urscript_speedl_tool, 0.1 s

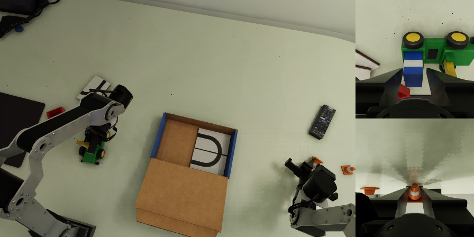R 444 757 123, 57 50 66, -76 0 65, 20. L -281 713 224, -49 86 10, -18 1 -98, 37. Camera 771, -1 94 35, 100 1 0

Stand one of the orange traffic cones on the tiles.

speedl(in_tool([0.000, 0.000, 0.000, 0.00, 0.00, 0.00]), a=5) # right
rq_move(252) # right
speedl(in_tool([-0.058, -0.014, -0.080, 0.04, 0.04, 0.26]), a=5) # left
rq_move(147) # left
